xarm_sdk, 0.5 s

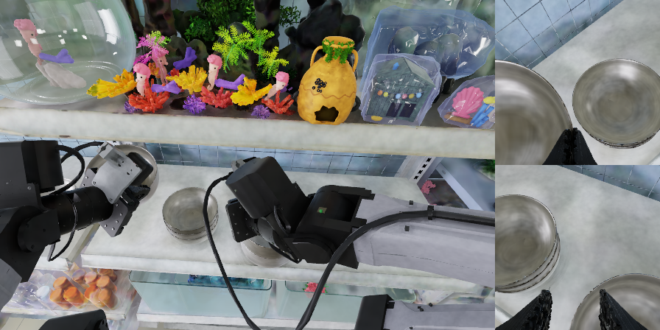R 229 -16 148, 70 32 -64, 39 -92 -3, 34. L 239 173 189, 73 -43 -54, -63 -72 -28, 4. Camera -83 -4 555, 73 -5 -68, -5 -100 2
right.set_servo_cartesian([229.0, -15.6, 147.8, -177.1, -49.9, 20.5])
right.set_gripper_position(309)
left.set_servo_cartesian([239.4, 172.6, 188.9, -152.7, -52.7, -63.5])
left.set_gripper_position(39)

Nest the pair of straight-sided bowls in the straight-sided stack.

right.set_servo_cartesian([231.7, -101.3, 148.3, -179.6, -51.3, 14.3])
right.set_gripper_position(307)
left.set_servo_cartesian([221.8, 103.3, 190.8, -159.2, -53.1, -64.3])
left.set_gripper_position(0)
